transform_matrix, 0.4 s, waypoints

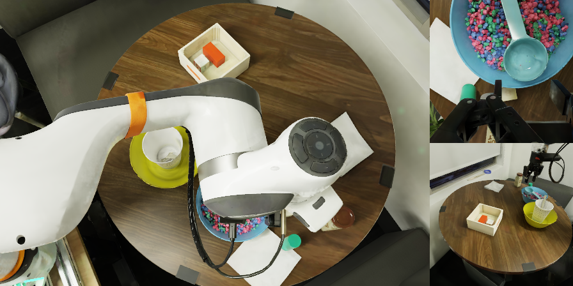R 592 -175 121, -1 1 -100, 51 86 0, 59. Camera 442 -228 827, 14 27 -95, 89 -46 0
matrix: -0.860 0.510 -0.012 0.592 0.509 0.860 0.008 -0.175 0.014 0.001 -1.000 0.121; gripper: 0.059

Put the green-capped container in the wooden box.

matrix: -0.727 0.686 0.005 0.605 0.686 0.727 0.000 -0.264 -0.004 0.004 -1.000 0.102; gripper: 0.058
